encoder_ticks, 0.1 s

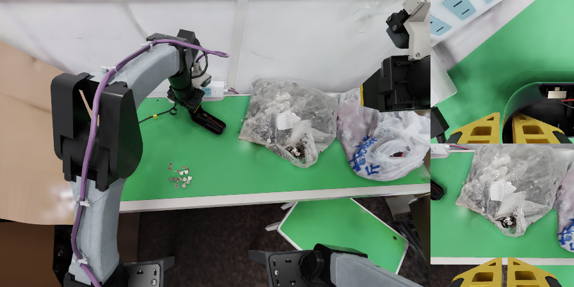R joints -11 76 97 -83 -6 -11, 273 -267 316, 48 1 -88, 2 -100 0, 0. L joints -20 136 118 -61 3 16, 474 54 50, 15 -11 -98, -58 -82 0, 6. Camera 69 13 561, 46 -5 -89, -6 -100 3
1919,2916,3157,1101,1980,1926,0,1826,3601,3388,1358,2085,2227,6

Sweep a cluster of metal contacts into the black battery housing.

2030,2950,3133,1091,1954,1992,0,1827,3413,3215,1367,2106,2174,0
